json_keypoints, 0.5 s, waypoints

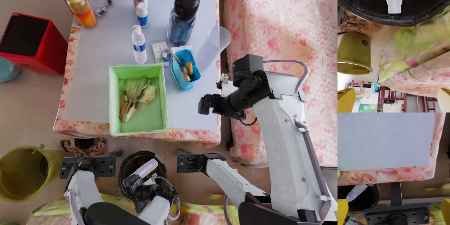R 208 -254 668, -2 -1 -100, -14 -99 1, 94. L -131 76 457, -25 58 -78, -91 -42 -2, 83. Camera 117 -16 1140, 18 -12 -98, -1 -99 12
{"right": {"points": [210.8, -253.6, 787.5, 215.9, -198.0, 667.0, 200.1, -310.6, 668.1]}, "left": {"points": [-100.6, 7.2, 550.1, -177.6, 54.7, 455.8, -83.7, 98.0, 457.7]}}

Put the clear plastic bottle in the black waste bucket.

{"right": {"points": [210.7, -253.6, 787.5, 215.9, -197.9, 667.0, 200.0, -310.7, 668.0]}, "left": {"points": [-98.6, 8.1, 554.6, -176.1, 54.5, 460.0, -81.9, 97.6, 460.8]}}
